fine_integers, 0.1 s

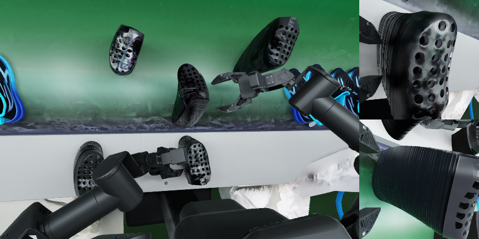R 336 -75 89, -22 72 -66, 97 14 -18, 90. L 80 49 66, -21 -64 -74, -93 -11 36, 56. Camera 298 208 877, -7 -20 -98, 1 -98 19
33574,-7471,8899,-16087,-17171,-5233,8952,8005,4937,6615,19107,-14916,3173,5586

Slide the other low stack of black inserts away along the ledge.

33556,-7483,8881,-16090,-17188,-5220,9000,8134,3493,6572,18763,-15149,3275,5535
